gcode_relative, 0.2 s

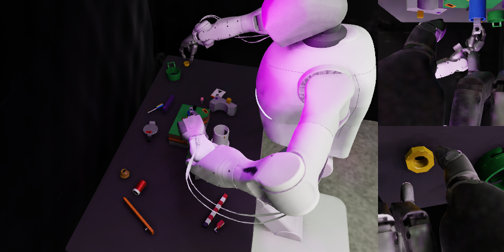R 552 -496 44, 0 0 -100, -70 72 0, 46, tips -53 -66 202, -50 -121 201, -28 -77 98, -6 -78 91, 12 -85 82. L 375 129 180, 13 -65 -75, 71 -47 53, 43, tips -51 71 198, -49 123 198, -26 79 99, -6 81 93, 13 87 83. Camera 227 890 994, 16 -67 -72, -97 -22 0

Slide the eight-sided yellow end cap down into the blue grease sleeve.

T1 G91 G1 X0.1 Y0.9 Z-0.7 A0.0 B0.0 C0.0 S49.2
T2 G91 G1 X0.0 Y0.0 Z0.0 A0.0 B0.0 C0.0 S45.0
